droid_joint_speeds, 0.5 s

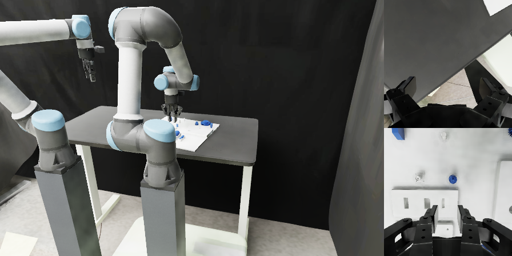R joints -181 -74 118 -134 -90 9, 503 -129 69, 1 0 -100, -18 -98 0, 27. L joints -204 -118 115 -88 -89 18, 330 253 326, 2 1 -100, -67 -74 -3, 85. Camera -807 -576 585, 90 22 -38, 24 -97 -1

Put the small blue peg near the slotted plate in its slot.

[-0.02, 0.06, -0.07, 0.02, 0.00, -0.02, 0.68, 0.00, 0.00, 0.00, 0.00, 0.00, 0.00, 0.00]
